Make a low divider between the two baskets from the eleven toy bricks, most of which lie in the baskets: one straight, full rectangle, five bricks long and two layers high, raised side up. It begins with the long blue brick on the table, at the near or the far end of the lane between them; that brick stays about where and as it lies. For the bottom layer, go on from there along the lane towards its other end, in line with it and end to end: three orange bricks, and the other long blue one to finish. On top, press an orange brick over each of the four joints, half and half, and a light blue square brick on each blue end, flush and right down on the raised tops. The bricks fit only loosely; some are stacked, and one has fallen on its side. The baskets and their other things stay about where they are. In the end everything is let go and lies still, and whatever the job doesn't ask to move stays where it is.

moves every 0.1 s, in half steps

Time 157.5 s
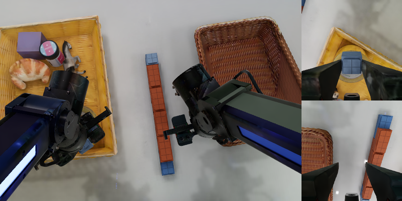C575 R529670279500600506403501476047 L465666271501600498418500443031

R555492529506484503500 L569498479
R551496529506484503500 L569500479
R541498525506486503500 L565512480
R530500520505488505500 L563524482
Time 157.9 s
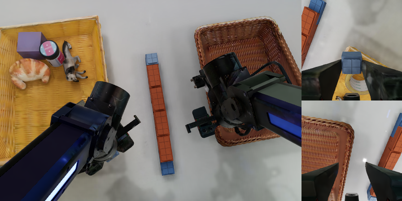C575 R539670284499600509405502469047 L479668266501600497418499443031

R526502517505488505500 L561532484
R518502514503492504500 L546546490
R509504511503494504500 L533560496
R503506508501494504500 L522568499
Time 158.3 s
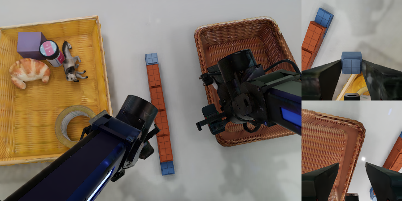C575 R543671286499599511406502465047 L488678263501600497418499442031

R499504504 L514568500
L507562505
R494498501 L501554506
R494498501 L499532506
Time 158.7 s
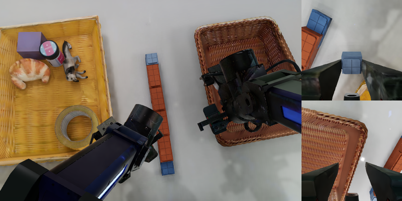C575 R544672286498599510407502464047 L490689262501600497419499442031

R494498501 L499526506
R496498501 L499524506
L498526504
L498522504
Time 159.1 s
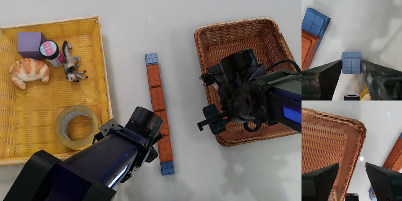C575 R543672286497599510407501464047 L490694263501600498419499442031

L498516504
L496514501
L496514503
L496514503
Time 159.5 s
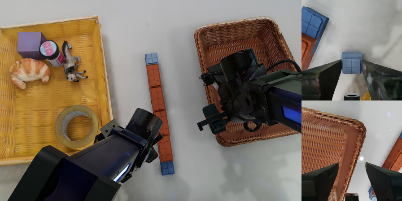C575 R543672286497599510407501464047 L490697263501600498419500442031

L496510503
L496506501
L496506503
L496504503
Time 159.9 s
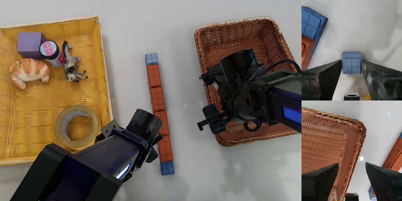C575 R543672286497599511407501464047 L490698263501600498419500442031

L496502501
L494500501
L494500501
L494502499
L496502501
L494500501
L494500499
L494502501
L496500501
L498500500
L500500500
L500500502502500502517
L500500502502500502517
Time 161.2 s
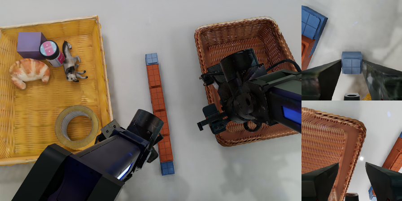C575 R543672286497599511407501464047 L490698263499600499418499442038

L500500500502500502515
L506498497
L508498497
L508498499
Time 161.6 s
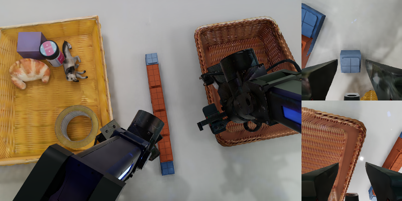C575 R543672286497599511407501464047 L489698263498600500419498442046

L506498499
L502478500
L500460500
L484438500500502500500
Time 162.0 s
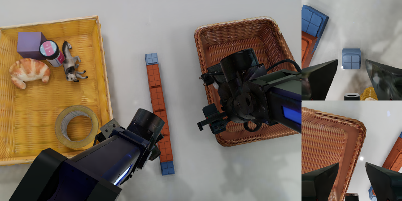C575 R543672286497599511407501464047 L490694263499600500419499442046

L470432498502504500500
L466444498
R487496494 L456454498502510502537
R473492488500498498500 L442456495504512502537
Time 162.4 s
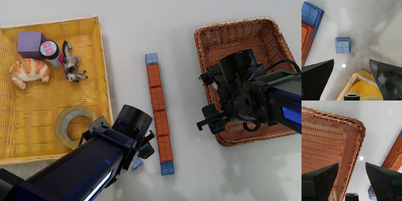C575 R542671286496599511407501463047 L483684262499600501417500444069

R466490483498496498500 L434454497504514502524
R455492476496494498500 L431464501505514505506
R445494473494494497500 L427472501507516505500
R437494470494492497500 L424478498507516505500
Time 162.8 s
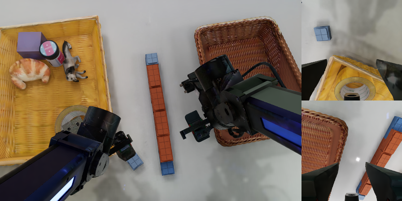C575 R532669282496599509409500458047 L470678261497600502414499450083

R438500468495494495500 L427480503508516503500
R436504463495494495500 L429484505510518503500
R434506463495494495500 L429486505510518503500
R457504474497496496500 L451490506508514503500
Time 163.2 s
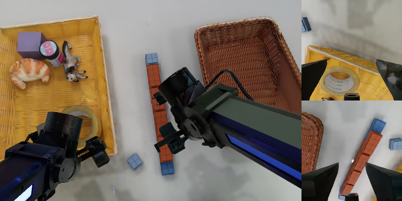C575 R519669277496600507412500453047 L457676260496600506410499457083

R457508474497496496500 L457488507506512503500
R449512471495496493500 L455484504506512501500
R434514465495492493500 L443480505508512501500
R457512474497496496500 L463484505506510501500
